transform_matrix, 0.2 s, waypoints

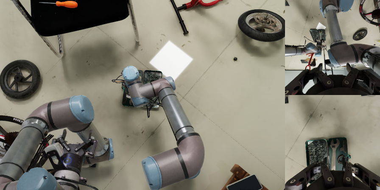R 417 22 113, -1 0 -100, 12 99 0, 58. L 130 166 623, 80 10 -59, -5 99 11, 87. Camera 113 -105 1439, 20 6 -98, 8 -100 -4
right matrix: -0.993 0.120 -0.005 0.417 0.120 0.993 -0.002 0.022 0.005 -0.002 -1.000 0.113; gripper: 0.058
left matrix: -0.594 -0.046 0.803 0.130 0.065 0.992 0.104 0.166 -0.802 0.114 -0.586 0.623; gripper: 0.087

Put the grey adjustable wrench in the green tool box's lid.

right matrix: -0.993 0.120 -0.004 0.416 0.120 0.993 -0.001 0.022 0.004 -0.002 -1.000 0.157; gripper: 0.088
left matrix: -0.594 -0.045 0.803 0.130 0.065 0.992 0.104 0.166 -0.802 0.114 -0.587 0.623; gripper: 0.088
